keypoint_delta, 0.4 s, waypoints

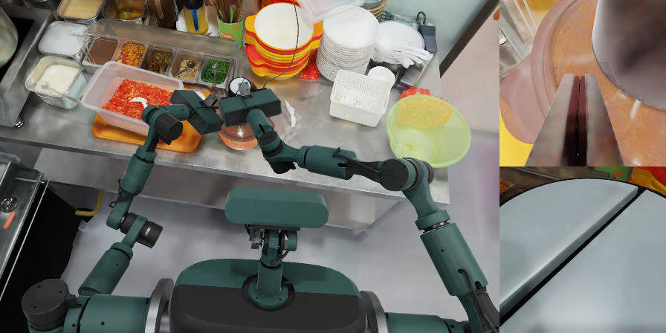R -12 867 635, -25 47 84, 96 0 29, 72. L -77 974 640, 56 66 50, 66 1 -75, 0. Camera 1100, 2 91 41, 100 -2 0

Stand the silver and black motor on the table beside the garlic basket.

R499494499541500513461500489
